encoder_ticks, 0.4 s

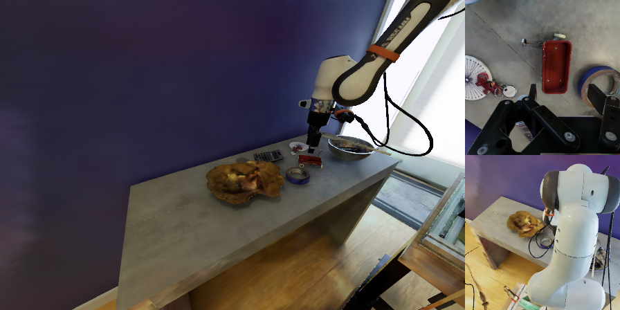R joints 16 18 1 -137 -1 157 -23, 478 151 100, 1 1 -100, -66 75 0, 76. Camera 135 744 445, 74 -42 -53, -51 -86 -3
2229,2258,2062,486,2038,3835,1784,76

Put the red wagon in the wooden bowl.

2223,2261,2062,485,2038,3839,1791,76
